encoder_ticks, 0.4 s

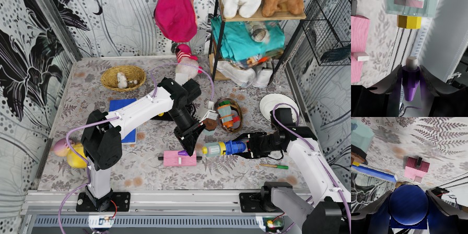R joints -2 59 37 -55 -30 83, 179 -196 105, 21 50 -84, -95 -8 -29, 42. L joints -47 113 99 -76 46 14, 151 -22 155, -50 -48 -72, -67 -30 68, 22. Camera -117 6 852, 50 3 -86, 1 -100 -3
2027,2720,2472,1423,1702,2992,42,1511,3332,3179,1186,2569,2204,22

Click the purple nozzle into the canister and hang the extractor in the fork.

2028,2717,2467,1417,1703,2997,0,1512,3339,3183,1181,2569,2206,0
